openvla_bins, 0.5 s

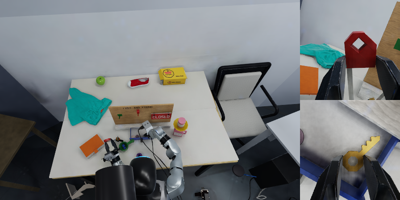R -11 243 1218, -23 19 96, 84 -46 29, 27. L -263 265 1076, -43 -88 19, 88 -46 -13, 36. Camera 1177, -1 -55 -84

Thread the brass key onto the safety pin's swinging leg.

127 120 116 128 128 128 51 128 128 128 128 128 128 79
